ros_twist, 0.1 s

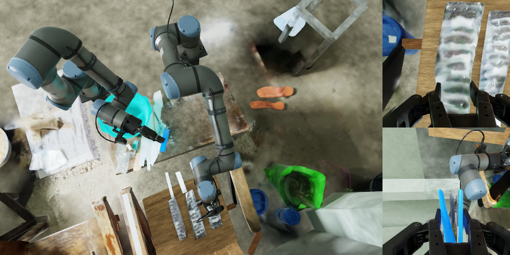R 530 -43 322, 76 64 -9, -7 -6 -100, 36. L 839 56 -31, 18 2 -98, 4 -100 -1, 46. Camera 785 -20 1427, -23 10 -97, 39 92 0

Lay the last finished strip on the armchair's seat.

right_twist: {linear: {x: 0.000, y: 0.000, z: 0.000}, angular: {x: 0.00, y: 0.00, z: 0.00}}
right_gripper: {position: 0.036}
left_twist: {linear: {x: 0.000, y: 0.000, z: -0.077}, angular: {x: 0.00, y: 0.00, z: 0.00}}
left_gripper: {position: 0.006}
